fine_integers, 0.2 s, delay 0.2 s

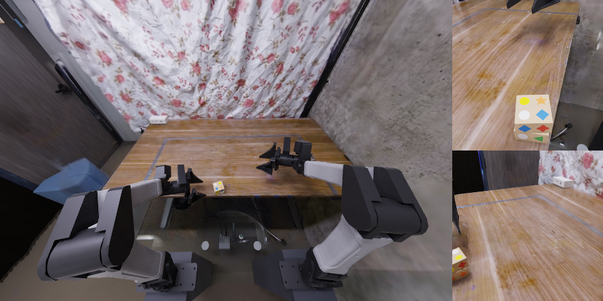R 418 -140 123, 37 91 -18, 93 -38 -1, 74. L 310 159 59, 29 -89 -34, -95 -30 -3, 74. Camera 11 36 644, 69 0 -72, -2 -100 -1
41753,-14021,12347,-16439,-10973,-13645,7400,30977,15901,5904,17110,-12830,12339,7385

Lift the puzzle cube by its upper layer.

41629,-13994,12145,-16487,-10927,-13585,7400,31031,13665,5675,17451,-12568,11958,7385
